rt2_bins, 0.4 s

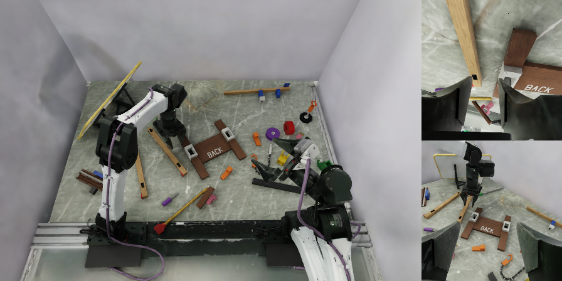R 166 -181 327, 71 70 9, 69 -71 12, 87. L 341 117 75, -3 5 -100, 58 -81 -6, 40. Camera -180 -11 963, 51 -2 -86, -1 -100 1

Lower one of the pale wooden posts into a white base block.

0 128 128 128 128 128 128 0 131 149 125 111 144 136 138
